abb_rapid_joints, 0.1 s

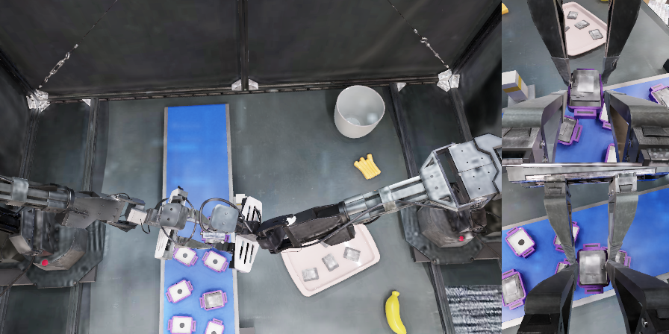R joints 9 16 13 -46 21 60, -26 83 121, 16 71 -68, 97 -24 -2, 28. L joints 7 -11 63 -140 24 154, -21 103 106, -20 -83 -52, -97 23 -1, 37. Camera -238 21 1019, 39 -2 -92, -6 -100 0
T_ROB_R: MoveAbsJ [9.2,16.0,12.9,-46.1,21.3,60.2], vmax, fine, tool0;
T_ROB_R: g_MoveTo 27.8;
T_ROB_L: MoveAbsJ [6.5,-10.6,63.0,-139.8,23.5,153.7], vmax, fine, tool0;
T_ROB_L: g_MoveTo 36.9;

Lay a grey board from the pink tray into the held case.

T_ROB_R: MoveAbsJ [9.1,16.7,12.7,-46.1,21.3,60.3], vmax, fine, tool0;
T_ROB_R: g_MoveTo 22.3;
T_ROB_L: g_MoveTo 26.3;
